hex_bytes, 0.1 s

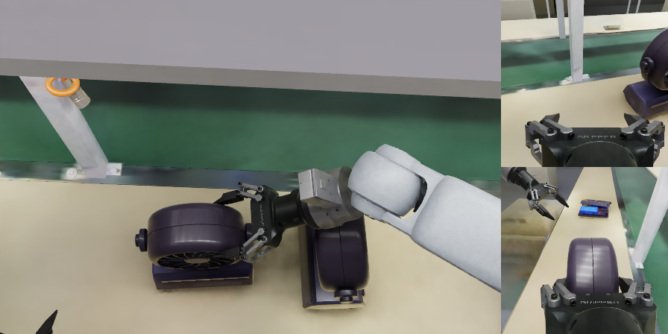R -57 955 259, -81 58 -4, -6 0 100, 79. L -351 991 155, 26 59 76, 95 -3 -31, 102. Camera 1151, 0 93 36, 100 0 0

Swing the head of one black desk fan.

7EF8097FC7F67F5806000800800800800800800000
